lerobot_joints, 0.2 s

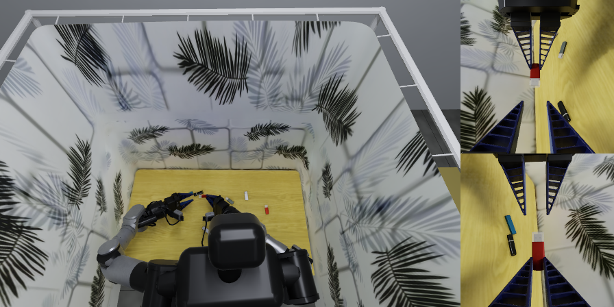R joints -19 -18 45 -95 3 17 -134, 428 90 119, 65 69 -30, 49 -9 87, 17. L joints -29 60 -50 -71 -13 -47 98, 428 170 126, 38 -87 -30, -49 9 -87, 35. Camera -82 0 1422, 51 -4 -86, -7 -100 0
{"right_j1.pos": -18.5, "right_j2.pos": -17.9, "right_j3.pos": 45.2, "right_j4.pos": -94.6, "right_j5.pos": 3.2, "right_j6.pos": 16.5, "right_j7.pos": -134.2, "right_grip.pos": 16, "left_j1.pos": -29.2, "left_j2.pos": 60.1, "left_j3.pos": -49.8, "left_j4.pos": -70.6, "left_j5.pos": -12.8, "left_j6.pos": -46.7, "left_j7.pos": 97.7, "left_grip.pos": 34}

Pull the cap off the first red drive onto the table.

{"right_j1.pos": -18.5, "right_j2.pos": -17.9, "right_j3.pos": 45.2, "right_j4.pos": -94.6, "right_j5.pos": 3.2, "right_j6.pos": 16.5, "right_j7.pos": -134.2, "right_grip.pos": 0, "left_j1.pos": -29.5, "left_j2.pos": 59.2, "left_j3.pos": -50.2, "left_j4.pos": -72.6, "left_j5.pos": -13.3, "left_j6.pos": -44.0, "left_j7.pos": 97.3, "left_grip.pos": 33}
